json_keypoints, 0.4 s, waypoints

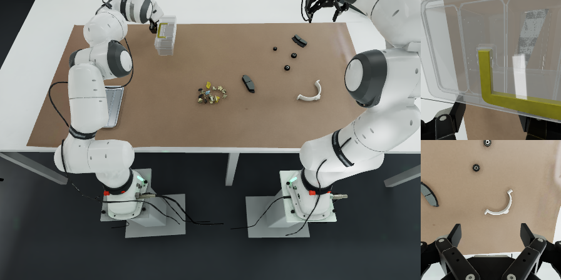R 520 -410 337, -6 -6 -100, -3 -100 6, 87. L 861 328 45, 34 -1 -94, -94 6 -34, 64. Camera -302 3 987, 43 2 -90, 1 -100 -2
{"right": {"points": [527.5, -402.7, 456.6, 521.5, -356.3, 333.9, 518.0, -463.0, 340.3]}, "left": {"points": [819.5, 328.9, 157.6, 821.4, 330.3, 30.5, 899.8, 325.1, 59.1]}}

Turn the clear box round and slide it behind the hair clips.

{"right": {"points": [527.5, -402.7, 456.6, 521.5, -356.0, 333.8, 518.0, -463.4, 340.3]}, "left": {"points": [821.6, 273.4, 155.7, 828.6, 271.1, 28.7, 902.8, 247.5, 61.3]}}
